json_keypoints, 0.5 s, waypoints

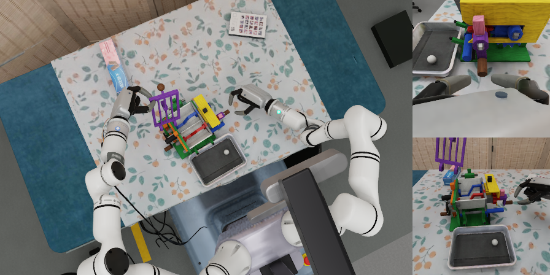R 434 -124 89, -10 86 -50, 99 11 0, 25, tips -11 73 130, -10 122 136, -17 87 81, -34 86 77, -53 91 74. L 527 117 337, -17 -84 -51, 92 4 -38, 11, tips -5 77 132, -3 114 138, 7 85 85, 25 87 81, 44 93 78. Camera 255 77 1385, 10 -5 -99, -44 -90 0
{"right": {"points": [445.5, -226.8, 150.0, 411.4, -126.4, 89.4, 456.2, -121.3, 89.5], "thumb": [-10.9, 72.8, 129.6], "index": [-9.6, 122.0, 136.3], "middle": [-16.5, 86.5, 81.5], "ring": [-34.4, 86.2, 76.8], "little": [-53.4, 91.1, 73.5]}, "left": {"points": [547.4, 218.7, 397.8, 540.9, 117.9, 331.1, 512.2, 116.8, 342.9], "thumb": [-5.3, 76.6, 131.8], "index": [-3.4, 113.5, 138.1], "middle": [7.2, 85.4, 85.1], "ring": [25.1, 86.7, 80.7], "little": [43.6, 92.7, 78.2]}}

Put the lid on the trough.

{"right": {"points": [445.5, -226.9, 149.9, 408.0, -126.8, 89.4, 459.6, -120.9, 89.5], "thumb": [-10.9, 73.0, 129.5], "index": [-9.6, 121.8, 136.3], "middle": [-16.6, 86.5, 81.6]}, "left": {"points": [567.5, 209.8, 356.6, 581.5, 98.4, 313.1, 562.3, 95.8, 318.2], "index": [-3.4, 113.3, 138.0], "middle": [7.2, 85.4, 85.2], "little": [43.6, 92.7, 78.1]}}
